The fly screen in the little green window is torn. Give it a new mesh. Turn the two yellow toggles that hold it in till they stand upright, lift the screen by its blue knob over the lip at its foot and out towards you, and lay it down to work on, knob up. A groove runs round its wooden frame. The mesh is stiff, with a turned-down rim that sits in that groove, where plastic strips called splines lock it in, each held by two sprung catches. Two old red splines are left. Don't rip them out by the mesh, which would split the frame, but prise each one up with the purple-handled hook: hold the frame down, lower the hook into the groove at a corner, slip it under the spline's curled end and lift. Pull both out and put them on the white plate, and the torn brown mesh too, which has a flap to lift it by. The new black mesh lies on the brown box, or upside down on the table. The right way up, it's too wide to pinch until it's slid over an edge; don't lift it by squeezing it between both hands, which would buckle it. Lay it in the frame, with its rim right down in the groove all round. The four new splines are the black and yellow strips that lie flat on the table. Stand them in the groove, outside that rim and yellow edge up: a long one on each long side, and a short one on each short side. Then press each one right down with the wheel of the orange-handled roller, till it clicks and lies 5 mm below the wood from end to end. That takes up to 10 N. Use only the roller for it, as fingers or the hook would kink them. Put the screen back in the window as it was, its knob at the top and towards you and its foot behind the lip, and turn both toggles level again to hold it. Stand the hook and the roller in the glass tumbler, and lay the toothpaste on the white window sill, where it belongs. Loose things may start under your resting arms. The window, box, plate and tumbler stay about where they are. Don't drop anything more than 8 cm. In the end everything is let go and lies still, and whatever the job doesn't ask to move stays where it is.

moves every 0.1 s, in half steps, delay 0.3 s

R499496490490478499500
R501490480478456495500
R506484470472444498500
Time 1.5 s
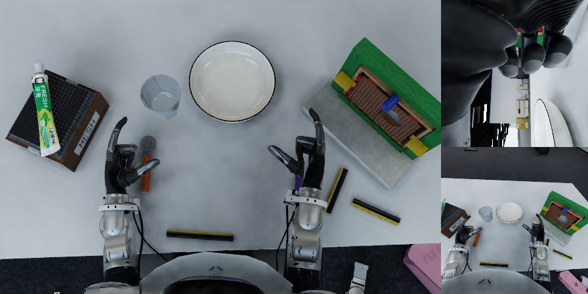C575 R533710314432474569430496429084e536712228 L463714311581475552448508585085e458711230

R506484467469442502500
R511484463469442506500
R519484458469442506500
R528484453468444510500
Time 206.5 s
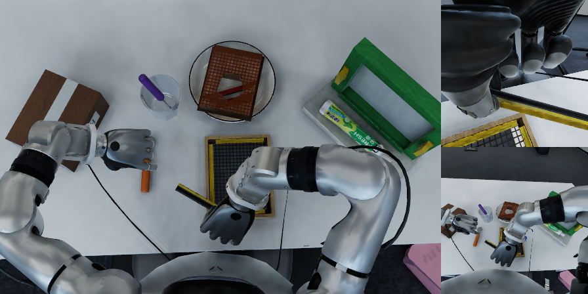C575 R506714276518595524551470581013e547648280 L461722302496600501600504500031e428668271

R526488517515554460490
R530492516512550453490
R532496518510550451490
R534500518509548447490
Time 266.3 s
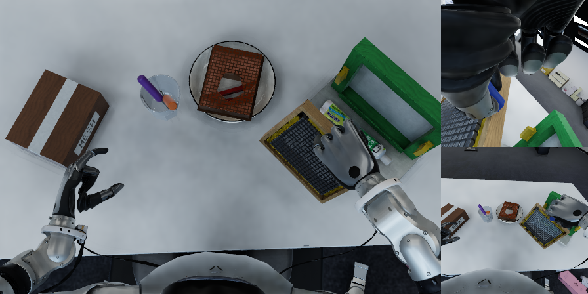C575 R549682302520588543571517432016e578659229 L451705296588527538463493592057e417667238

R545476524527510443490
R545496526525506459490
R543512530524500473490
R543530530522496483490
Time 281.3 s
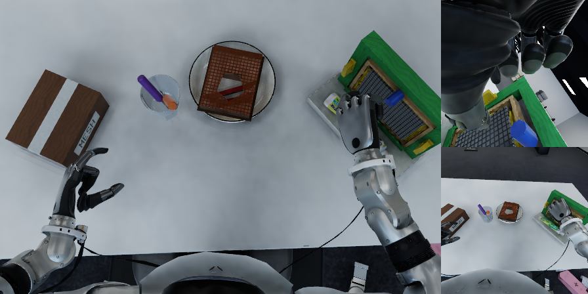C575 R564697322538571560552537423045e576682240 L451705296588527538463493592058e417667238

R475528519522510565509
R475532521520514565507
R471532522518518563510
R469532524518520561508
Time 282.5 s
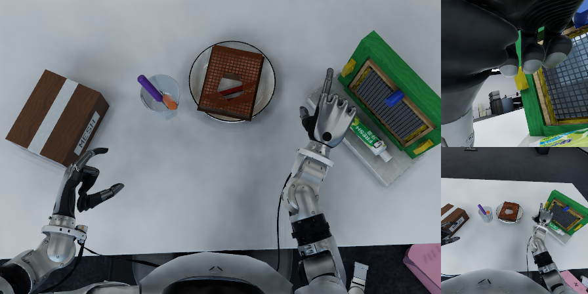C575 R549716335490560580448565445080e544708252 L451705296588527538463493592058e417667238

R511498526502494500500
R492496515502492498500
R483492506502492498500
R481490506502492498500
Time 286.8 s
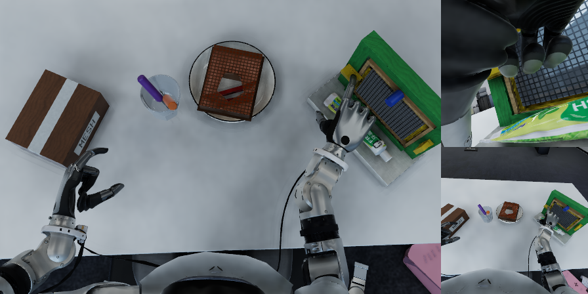C575 R560720332491561579442561446081e546709249 L451705296588527538463493592058e417667238

R489482446509502495500
R518484442513506492500
R526484453513506492500
R534482456513506492500
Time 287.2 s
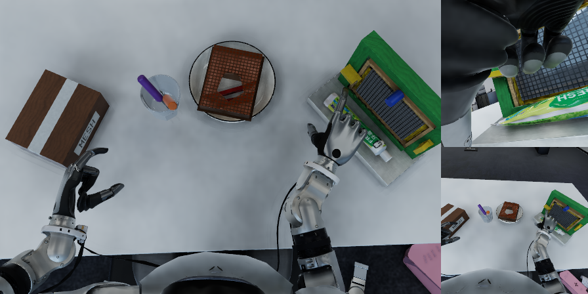C575 R555720324492562578441560446081e545710242 L451705296588527538463493592058e417667238

R542486453513506494500
R549490446513508494500
R551490446515508494500
R551490446513506494500
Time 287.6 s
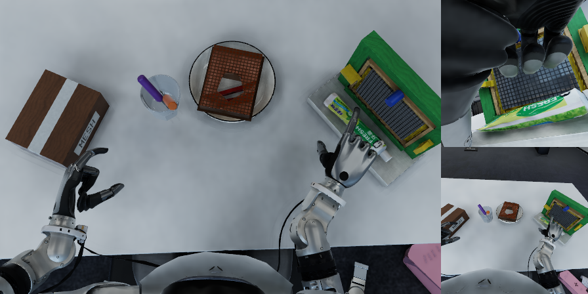C575 R562720314499558581442566452081e546710233 L451705296588527538463493592058e417667238

R551490446513506494500
R553490446513508494500
R554492444513508494500
R551494446511508493500
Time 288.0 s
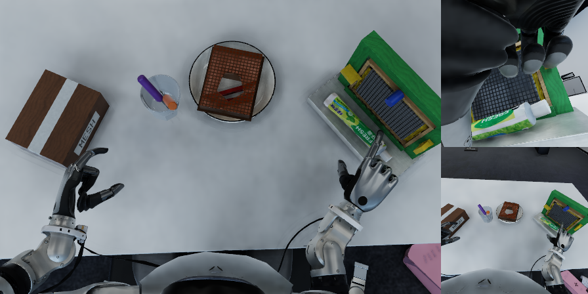C575 R572720303506554584442570459081e548708223 L451705296588527538463493592058e417667238

R537496462508506497500
R535496480506504497500
R538498489504504497500
R540500489
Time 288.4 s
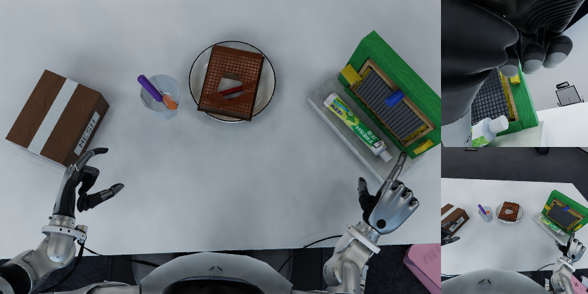C575 R580719295512549587443575466081e550705217 L451705296588527538463493592058e417667238

R527500493
R520498501
R517498506
R517498508
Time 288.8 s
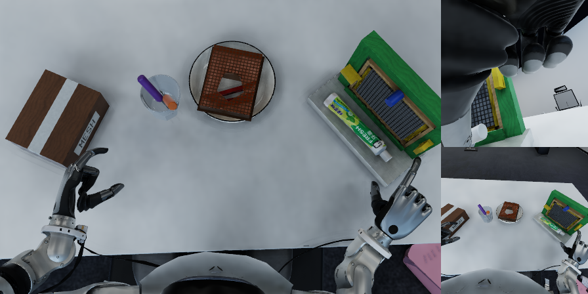C575 R586719294514547587444576468081e552704217 L451705296588527538463493592058e417667238

R517500508
R515500508
R515500506
R515500506
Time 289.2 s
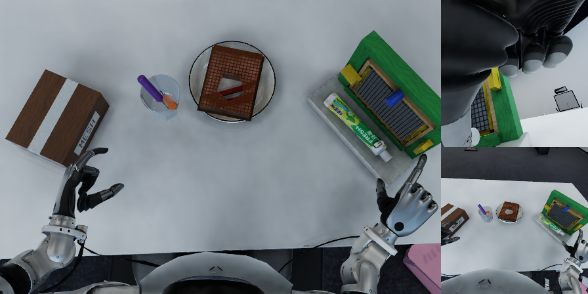C575 R588719296514547587444576468081e553704219 L451705296588527538463493592058e417667238

R512498502
R506498499
R504498497
R504498497
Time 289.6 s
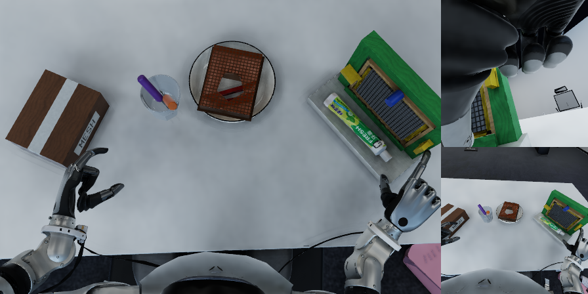C575 R590719297514547587444576468081e554705221 L451705296588527538463493592058e417667238

R504498497
R504498497
R502498496
hold
hold
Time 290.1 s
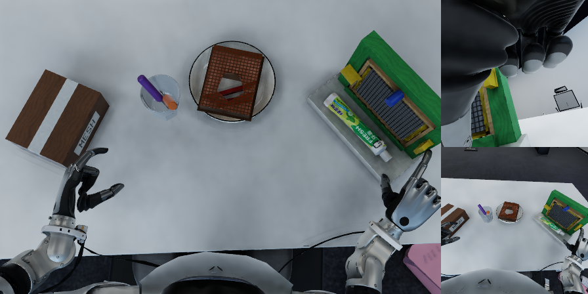C575 R590719297514547587444576468081e555705221 L451705296588527538463493592058e417667238

hold
hold
R493498509
R488498517502500500500
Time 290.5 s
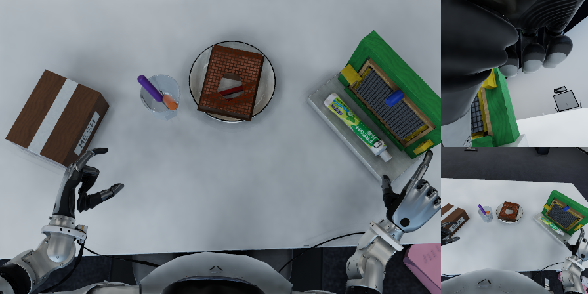C575 R590719297514547587444576468081e554705221 L451705296588527538463493592058e417667238

R481500522
R479502524
R479504524
R479508522
R482510518
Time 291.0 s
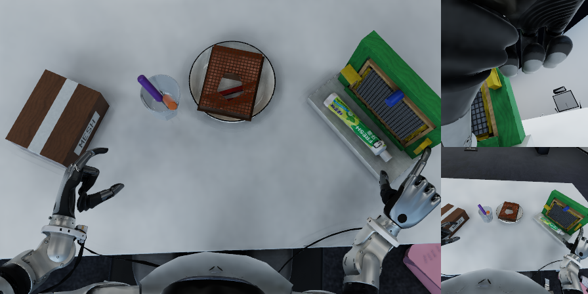C575 R589718299514546588443576470081e554706223 L451705296588527538463493592058e417667238

R486514514
R488516513
R488518513
R489516511
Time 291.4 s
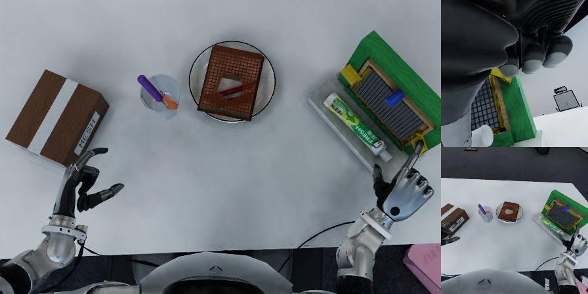C575 R586719302514546588443576470081e553707225 L451705296588527538462493592058e417667238

R489512507
R491506505
R491504505
R493504505
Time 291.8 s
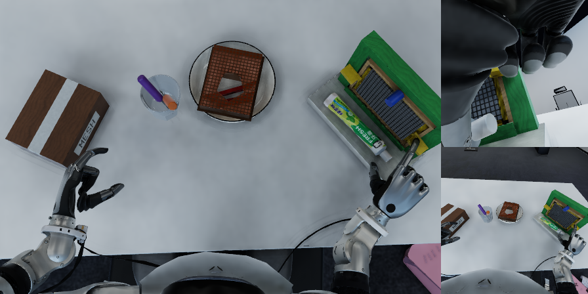C575 R586721303515546588443576470081e552707227 L451705296588527538462493592058e417667238

R493504505
R494502503
R496500501
hold
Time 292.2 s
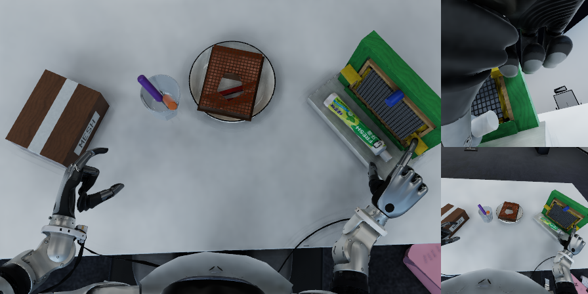C575 R585721304514546588443576469081e552707227 L451705296588527538462493592058e417667238

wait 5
R487494488
R475486479
R460480469
R458476468
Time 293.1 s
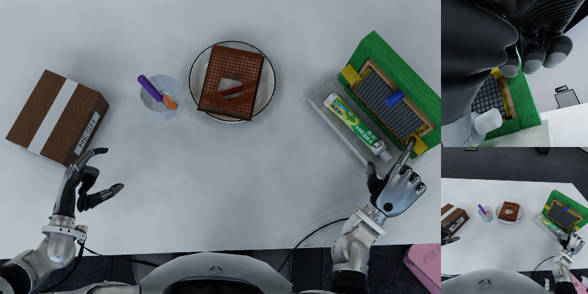C575 R584721304514546588443576469081e551707226 L451705296588527538462493592058e417667238

R461480471
R458466468
R451454461
R463460473
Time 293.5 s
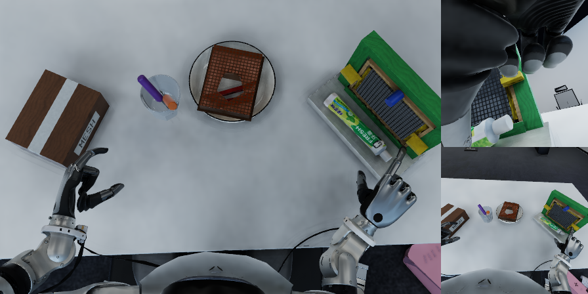C575 R577718298514546588443576469081e548707219 L451705296588527538462493592058e417667238

R483478490
R496496499
hold
hold
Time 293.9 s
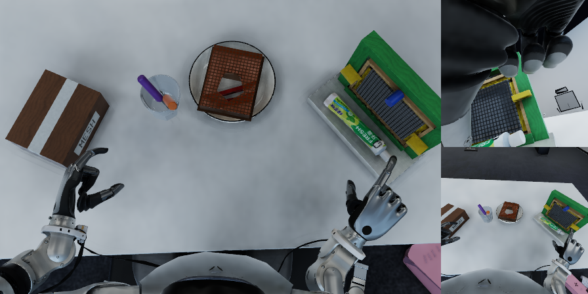C575 R571712293514546588443576469081e545706214 L451705296588527538462493592058e417667238

hold
hold
hold
hold
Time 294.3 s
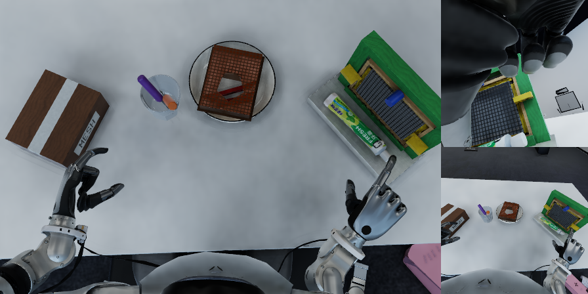C575 R571712293514546588443576469081e545706214 L451705296588527538462493592058e417667238

hold
hold
hold
hold
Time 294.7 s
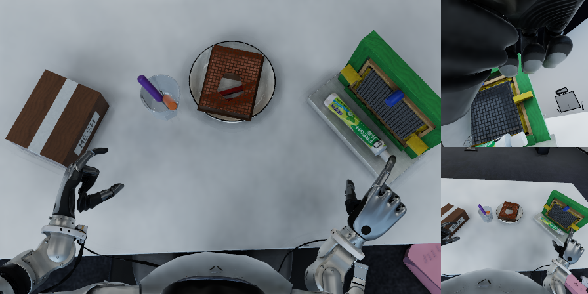C575 R571712293514546588443576469081e545706214 L451705296588527538462493592058e417667238

hold
hold
hold
hold
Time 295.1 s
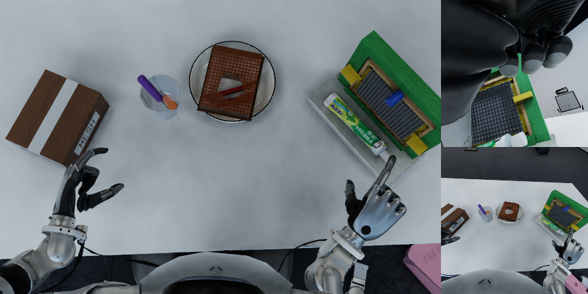C575 R571712293514546588443576469081e545706214 L451705296588527538462493592058e417667238

done
